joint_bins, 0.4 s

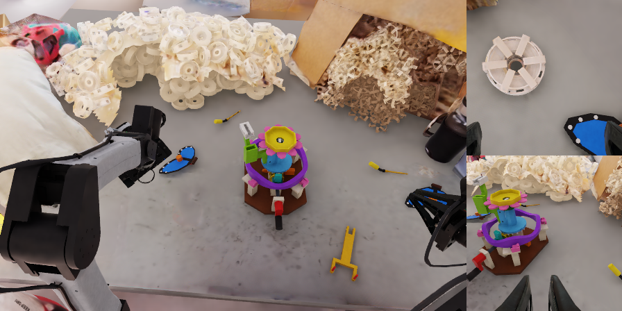R joints -50 90 65 -69 -78 -91, 294 -325 227, 74 64 -21, 64 -77 -5, 15. L joints 1 100 64 -25 -20 -47, 408 298 80, 44 36 -83, 77 -62 14, 91. Camera -66 -12 752, 62 8 -78, 13 -99 0

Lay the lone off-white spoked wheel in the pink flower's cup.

128 127 127 128 128 128 42 120 141 139 119 101 107 239
